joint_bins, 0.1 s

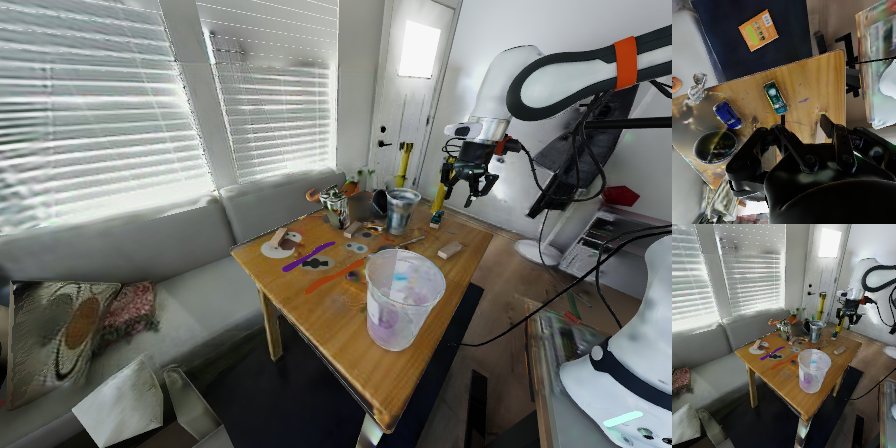R joints 13 -26 -33 -135 -10 113 -78, 407 -156 103, 3 7 -100, -92 40 1, 58. Camera 392 505 371, 47 -70 -54, -83 -56 1

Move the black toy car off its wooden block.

131 132 125 129 128 130 116 168
